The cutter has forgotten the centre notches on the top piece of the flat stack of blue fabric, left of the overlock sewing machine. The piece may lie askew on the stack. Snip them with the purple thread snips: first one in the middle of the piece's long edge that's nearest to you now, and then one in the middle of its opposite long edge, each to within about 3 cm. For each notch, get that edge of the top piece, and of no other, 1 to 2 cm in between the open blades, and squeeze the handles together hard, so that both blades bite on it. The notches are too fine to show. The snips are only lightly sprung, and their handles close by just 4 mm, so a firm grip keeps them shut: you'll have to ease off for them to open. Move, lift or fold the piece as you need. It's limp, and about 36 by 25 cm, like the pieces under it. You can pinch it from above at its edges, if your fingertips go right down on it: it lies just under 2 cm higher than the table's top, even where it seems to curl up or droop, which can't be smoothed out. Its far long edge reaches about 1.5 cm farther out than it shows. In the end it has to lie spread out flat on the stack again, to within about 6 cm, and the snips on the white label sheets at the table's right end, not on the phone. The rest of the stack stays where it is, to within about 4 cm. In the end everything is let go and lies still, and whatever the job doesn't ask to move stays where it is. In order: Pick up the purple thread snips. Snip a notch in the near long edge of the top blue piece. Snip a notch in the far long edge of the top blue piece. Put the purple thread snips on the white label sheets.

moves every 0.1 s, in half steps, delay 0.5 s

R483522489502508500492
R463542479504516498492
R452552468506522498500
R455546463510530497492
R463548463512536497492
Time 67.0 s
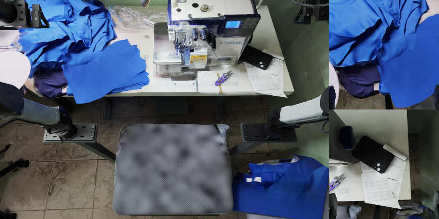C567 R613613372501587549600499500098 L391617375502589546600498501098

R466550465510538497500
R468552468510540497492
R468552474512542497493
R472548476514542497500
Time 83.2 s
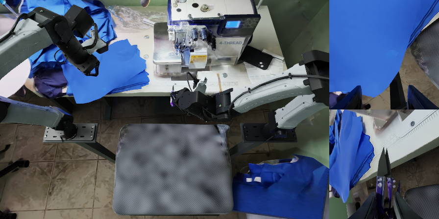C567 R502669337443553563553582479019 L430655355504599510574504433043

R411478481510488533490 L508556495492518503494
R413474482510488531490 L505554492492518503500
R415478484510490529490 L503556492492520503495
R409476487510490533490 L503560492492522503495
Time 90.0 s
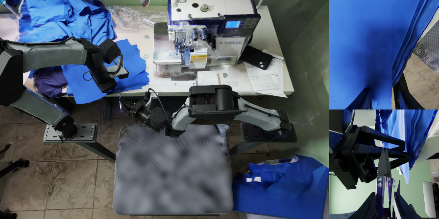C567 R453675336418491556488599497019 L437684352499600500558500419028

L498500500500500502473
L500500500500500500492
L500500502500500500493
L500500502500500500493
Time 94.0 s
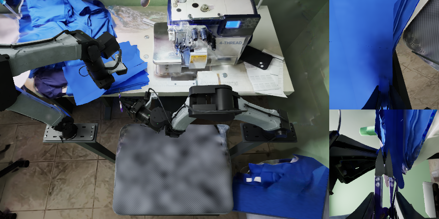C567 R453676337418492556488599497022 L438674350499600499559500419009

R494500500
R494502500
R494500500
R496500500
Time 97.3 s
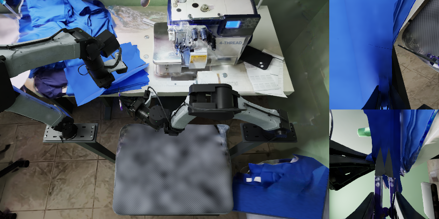C567 R452678338418496556492600495022 L438672350499600500559500419009

R503442508483500513500
R504454506491500511500
R504456502495500510500
R504456500497500508500
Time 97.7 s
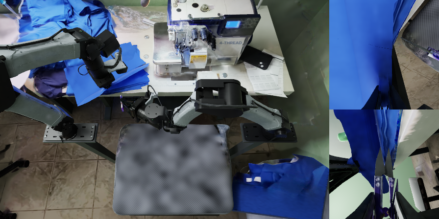C567 R453679337417512554500598478022 L438672350499600500559500419009

R504456500499500508500
R504454500499502508500
R502456502501502508500
R500466502
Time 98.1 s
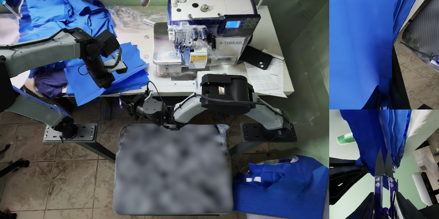C567 R452676338416515553497595469022 L438672350499600500559500419009

R502486500
hold
R502506500
hold
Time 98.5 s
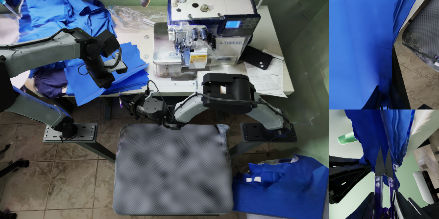C567 R453674338416514552496595468022 L438672350499600500559500419009

hold
R500498504
R499496508
R499498510
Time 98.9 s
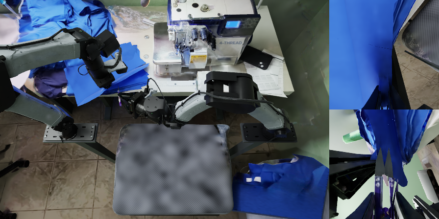C567 R453670338416512552494595468022 L438672350499600500559500419009

R499498512
R497498508
R498498504
R496498502
R496498502
R496498502
R496498502
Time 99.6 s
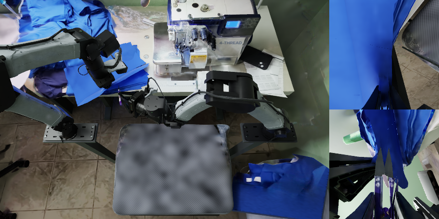C567 R453670339416512553494595468022 L438672350499600500559500419009

R498498502
R498498502
R496498502
R496498500
R496496500
R496496500
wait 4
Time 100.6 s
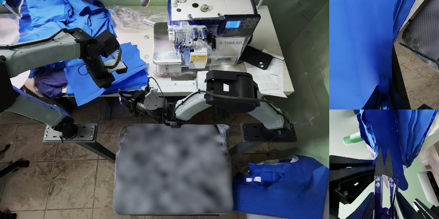C567 R453671340416512553494595469022 L438672350499600500559500419009

hold
R500504504
R497506510
R497508514
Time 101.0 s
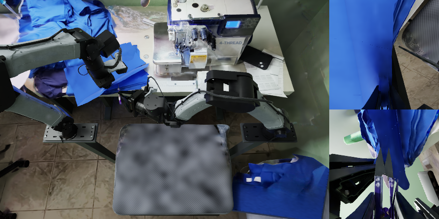C567 R453670340416512553494595469022 L438672350499600500559500419009

R497514514
R499518508
R500522502
R500524498
R500524498
R500524498
R500524498
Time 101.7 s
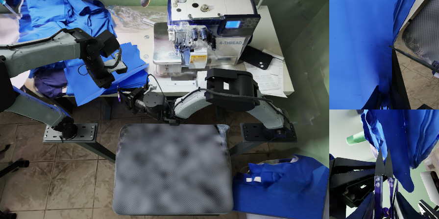C567 R452668342416510554492595469022 L438672350499600500559500419009

R502524498
R502524498
R502522498
R502514498
R500508498
R500504498
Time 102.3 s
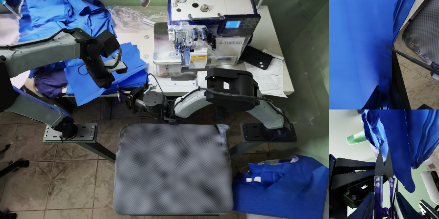C567 R452668342416510553492595469022 L438672350499600500559500419009

hold
hold
hold
hold
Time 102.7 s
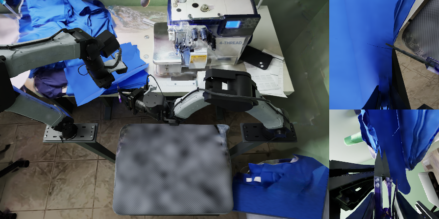C567 R452670342416511553493595469022 L438672350499600500559500419009

R502498502
R502496502
R502496502
R500496500
R500496500
R500496500
R500496500
R500496500
R500496500
R500496500
R500494500
R500494500
R500494500
R500494500
R500494500
R500494500
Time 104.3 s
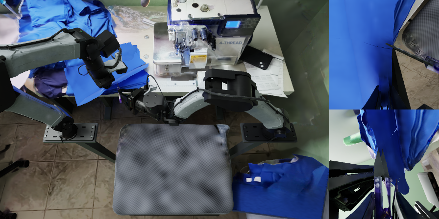C567 R452671342416512553494595469022 L438672350499600500559500419009

R500494500
R500494500
R500494500
R500494500
R500494502
R500494500
R500494500
R500494502
R500494500
R500494500
R500494500
R502494496
R503494490
R505492482
R509492481
R509494481
R510500477
R514504477
R516506479
R511500489
R506496496
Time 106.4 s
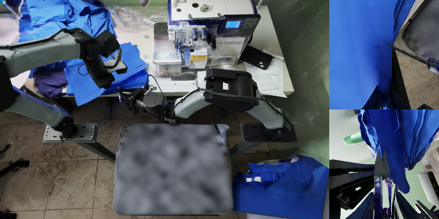C567 R452670342416512553494595469022 L438672350499600500559500419009

R504494498
R506494498
R506494498
R504494498
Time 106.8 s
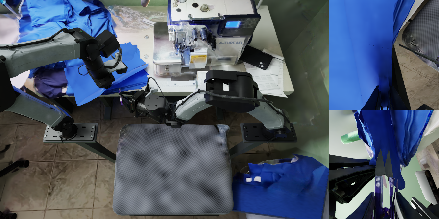C567 R453672339415513552496595469022 L438672350499600500559500419009

R506494498
R504494498
R506496498
R504498498
R502498496
R500498496
R500498496
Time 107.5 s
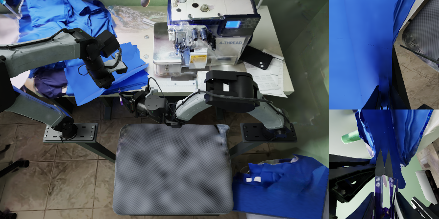C567 R453671339416513552495595469022 L438672350499600500559500419009

hold
hold
hold
hold
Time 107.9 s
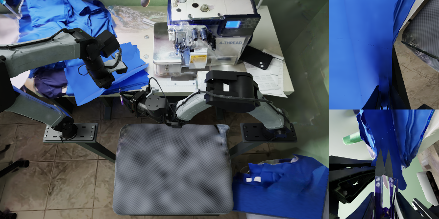C567 R454671339416512553494595469022 L438672350499600500559500419009

R498502506
R497502510
R495502514
R495504518
R493504520
R493506520
R493506520
R493506516
R491506511
R491506511
R491506509
R494510506
